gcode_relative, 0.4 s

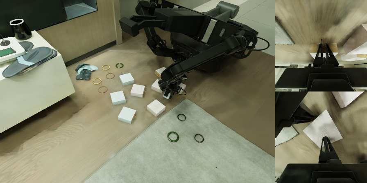R 16 111 49, 15 9 -98, -45 -88 -15, 0. L 88 128 21, -34 -7 -94, 18 -98 1, 10. Camera 862 617 948, -45 -52 -73, -76 65 0

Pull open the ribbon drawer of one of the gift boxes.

T1 G91 G1 X0.0 Y0.5 Z0.3
T2 G91 G1 X48.6 Y9.0 Z0.0 A0.1 B0.0 C0.0 S6.0
